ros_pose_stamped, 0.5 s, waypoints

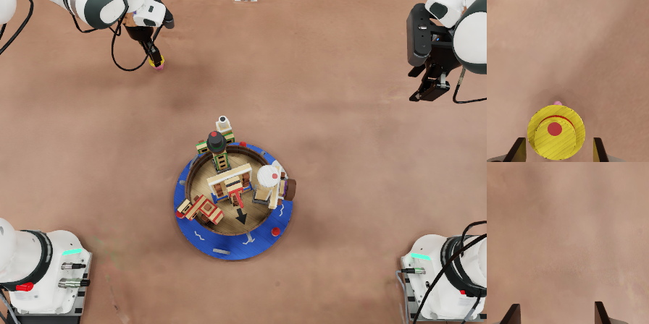R 390 -396 272, 0 0 -100, 99 -15 0, 65. L 638 316 59, -2 0 -100, -81 -58 1, 59. Camera 0 1 849, 32 1 -95, 1 -100 0
right_pose: {position: {x: 0.3902, y: -0.3960, z: 0.2719}, orientation: {x: -0.758, y: -0.653, z: -0.001, w: 0.001}}
right_gripper: {position: 0.0654}
left_pose: {position: {x: 0.6384, y: 0.3161, z: 0.0589}, orientation: {x: 0.889, y: -0.458, z: -0.006, w: 0.004}}
left_gripper: {position: 0.0591}

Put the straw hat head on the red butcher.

right_gripper: {position: 0.0660}
left_pose: {position: {x: 0.6430, y: 0.3124, z: 0.0529}, orientation: {x: 0.891, y: -0.453, z: -0.002, w: 0.001}}
left_gripper: {position: 0.0596}
